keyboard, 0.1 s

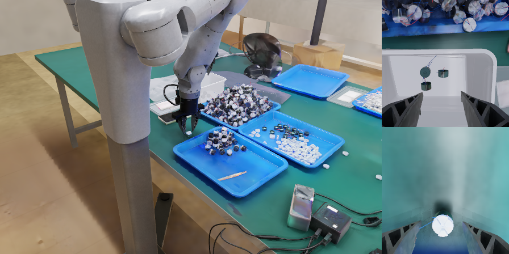R -9 626 1026, 0 100 0, 77 0 63, 38. L 62 518 1359, 1 100 -1, -77 0 -64, 37. Camera 651, 0 51 86, 100 0 0

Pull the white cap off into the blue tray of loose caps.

R> f1 x5
